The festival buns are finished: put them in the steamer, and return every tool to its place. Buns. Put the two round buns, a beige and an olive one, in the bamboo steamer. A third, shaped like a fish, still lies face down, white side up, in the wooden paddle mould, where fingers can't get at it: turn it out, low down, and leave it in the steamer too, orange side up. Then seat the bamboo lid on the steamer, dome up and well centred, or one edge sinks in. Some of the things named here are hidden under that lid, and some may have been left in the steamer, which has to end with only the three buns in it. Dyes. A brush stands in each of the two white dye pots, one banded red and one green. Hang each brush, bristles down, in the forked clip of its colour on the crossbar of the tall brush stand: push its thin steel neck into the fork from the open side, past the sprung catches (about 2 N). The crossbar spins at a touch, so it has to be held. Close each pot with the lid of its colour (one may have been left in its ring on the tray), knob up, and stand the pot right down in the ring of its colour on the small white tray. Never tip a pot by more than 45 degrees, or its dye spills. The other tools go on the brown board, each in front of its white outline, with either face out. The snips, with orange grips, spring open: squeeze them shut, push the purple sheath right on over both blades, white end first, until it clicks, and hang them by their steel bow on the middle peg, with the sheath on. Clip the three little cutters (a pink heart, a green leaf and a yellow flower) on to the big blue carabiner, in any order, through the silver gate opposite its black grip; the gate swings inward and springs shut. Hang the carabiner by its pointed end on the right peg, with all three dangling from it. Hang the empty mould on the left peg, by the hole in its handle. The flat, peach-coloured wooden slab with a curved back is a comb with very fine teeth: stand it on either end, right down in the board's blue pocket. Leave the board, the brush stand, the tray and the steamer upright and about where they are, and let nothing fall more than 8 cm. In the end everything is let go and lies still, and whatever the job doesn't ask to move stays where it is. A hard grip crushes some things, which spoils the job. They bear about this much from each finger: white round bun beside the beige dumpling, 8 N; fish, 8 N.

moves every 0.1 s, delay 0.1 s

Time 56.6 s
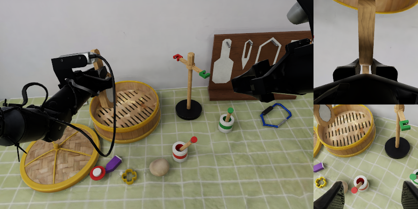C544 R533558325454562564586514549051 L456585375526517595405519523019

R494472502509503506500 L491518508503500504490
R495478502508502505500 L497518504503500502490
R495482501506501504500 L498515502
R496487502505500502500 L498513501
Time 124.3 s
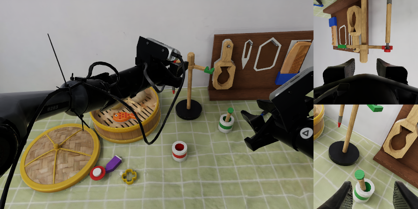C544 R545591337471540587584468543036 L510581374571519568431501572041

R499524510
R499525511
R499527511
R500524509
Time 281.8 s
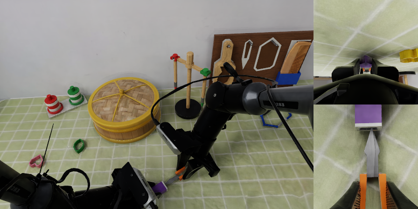C544 R507632322462589476448501586021 L491631312567562541448500586022

L509500505
R498500497 L509499505
R497500497 L510499505
R497500496 L500500500
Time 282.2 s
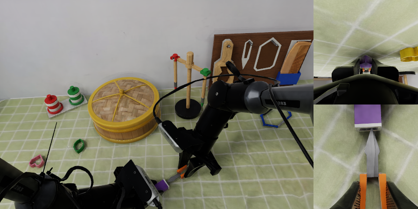C544 R508632323462589477449501586021 L492631313566563541448499585022

R496500495 L500500500500500500490
R495500494
R496500494
R496500495 L497499497
R496500495 L495498494
R496500495 L495499494
R497500495 L495498494
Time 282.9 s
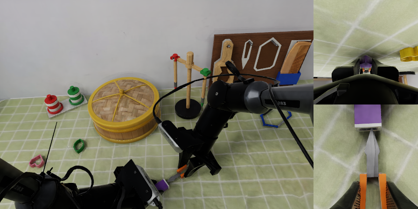C544 R508632323462589477449500586021 L492631313566563541447499585022

R499500497 L495497494
R500501497 L496498495
R501500498 L497498496
R503500500 L500497498
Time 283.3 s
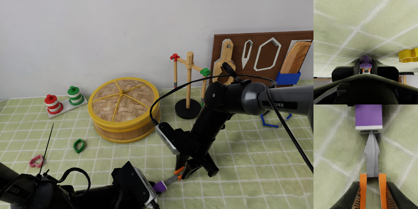C544 R506632322462589476447500585021 L491631312566563541447500585022

R505500502 L502497499
R505500503 L504498500
R504500502 L505497501
R503500501 L506497502
R502500501 L506498503
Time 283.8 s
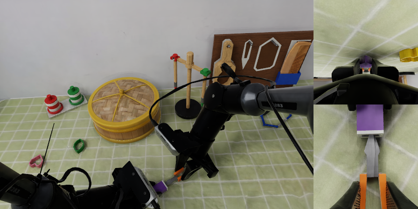C544 R506632321462589475447501585021 L491631312566563541448499585022

R502500501 L505498503
L504498502
L502498502
L502498502
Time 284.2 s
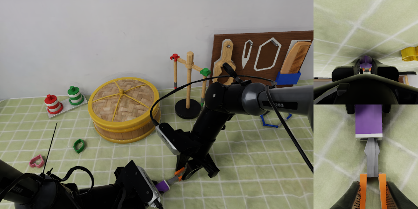C544 R506632322462589475448501585021 L492631312566563541448499585022

L502498502
L501497502
L501498501
L501498501
L501498501
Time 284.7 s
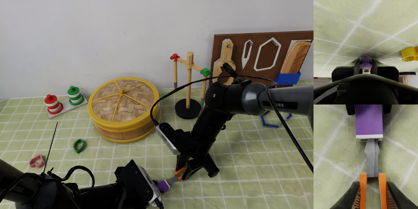C544 R507632322462589475448501585021 L492631313566564541448500585022

L501498501
L501498501
L501498501
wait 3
L502498503
L504499505
L506499506
L507499505
L507499504
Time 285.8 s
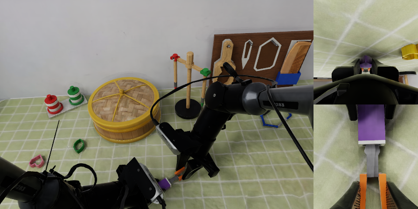C544 R507632322462589476448501585021 L493631314565564541448499585022

L507499505
L508499505
L508499505
L508499505
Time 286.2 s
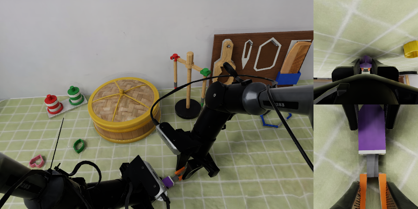C544 R507632322462589476448501585021 L495631315565564541448499585022

L509499505500500498490
L508499505
L509499505
R498501499 L510499505
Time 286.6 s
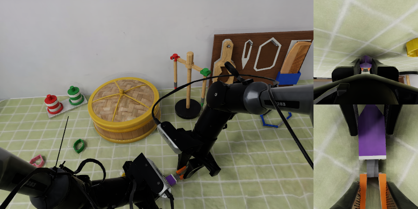C544 R507632322462589476448501586021 L497631316565564541447500585022

R498501499 L509499505
R498500499 L510499505
L510499505
L509499505
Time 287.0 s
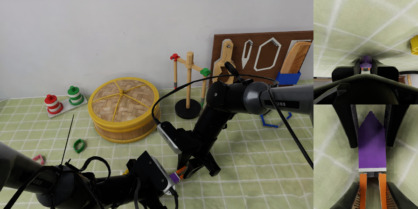C544 R508632322462589476448501586021 L499631317566564541447500585022

R498501499 L508499504
R497501498 L507499503
R496501497 L506499502
R496501497 L506499502
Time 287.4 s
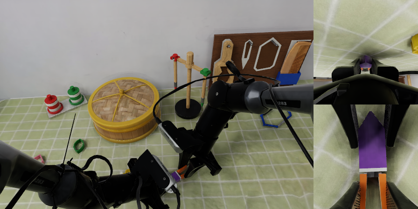C544 R508632323462589476449501586021 L500631318565564541447500585022

R496501497 L506499502
R496501497 L506499502
R496501497 L506499502
R496501497 L506499502
R496501497 L506499502501501499519
R496501497 L506499502501501499519
R496500498 L504500501501501499513
L498505497
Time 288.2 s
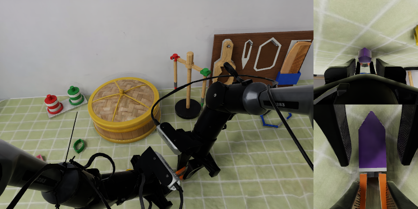C544 R507632322462589476448501585021 L502629319567561542448499585039

L496507496
L496506497
L496505497
R502486503501500500490 L486494491
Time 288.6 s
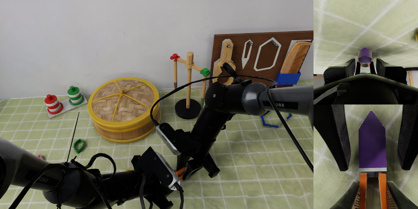C544 R507632322462589476448501585021 L502630319567562541448500585040

R504471504502499499490 L476484485
R510467510507496496490 L466479491500495503510
R516466518512494494490 L461480498500491506510
R516472520513493494490 L463486503500490507506
